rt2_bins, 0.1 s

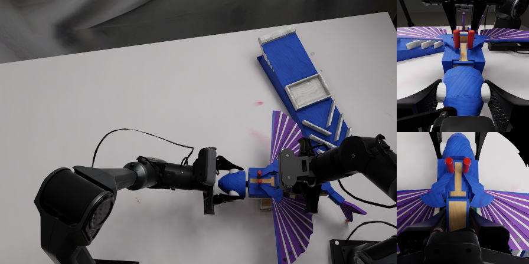R 182 -151 113, 6 42 -91, 99 -13 0, 31. L 197 -36 84, -11 -91 -40, -99 13 -1, 66. Camera -4 -1 843, 42 6 -91, -8 -99 -10

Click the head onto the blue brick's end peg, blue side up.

0 128 126 128 127 128 128 255 129 129 128 129 128 128 190
